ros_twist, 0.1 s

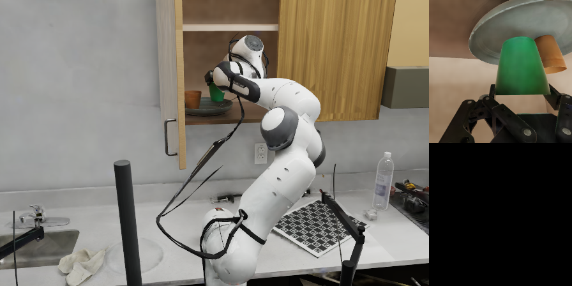R 689 -246 642, 85 5 -53, -4 100 3, 77. Camera -786 341 907, 88 -35 -32, -36 -93 0

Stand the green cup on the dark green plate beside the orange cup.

twist: {linear: {x: 0.066, y: -0.030, z: -0.063}, angular: {x: -0.04, y: 0.02, z: -0.13}}
gripper: {position: 0.037}
